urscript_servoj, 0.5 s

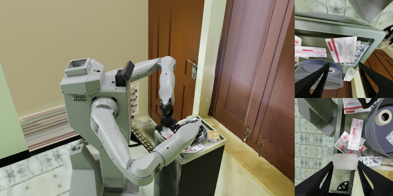R joints -82 -60 82 108 -15 -7 89, 494 -184 73, -21 26 -94, 75 66 1, 61. L joints 98 31 -102 -123 -9 43 89, 412 2 46, 19 16 -97, -65 76 0, 78. Torso joints -502. Base. Head -6 47. Camera 311 -1475 1309, -3 82 -56, 100 4 0
servoj([-1.4302, -1.0456, 1.4317, 1.8924, -0.2669, -0.1225, 1.5520]) # right
rq_move(81) # right
servoj([1.7154, 0.5333, -1.7887, -2.1492, -0.1601, 0.7529, 1.5554]) # left
rq_move(33) # left
set_torso([-0.502])
set_base([0.000, 0.000, 0.0000])
set_head([-0.1002, 0.8271])

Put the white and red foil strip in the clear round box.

servoj([-1.4843, -1.0484, 1.5111, 1.8931, -0.2959, -0.1154, 1.5208]) # right
rq_move(94) # right
servoj([1.7088, 0.5304, -1.7931, -2.1492, -0.1601, 0.7572, 1.5467]) # left
rq_move(31) # left
set_base([0.000, 0.000, 0.0002])
set_head([-0.1001, 0.8293])
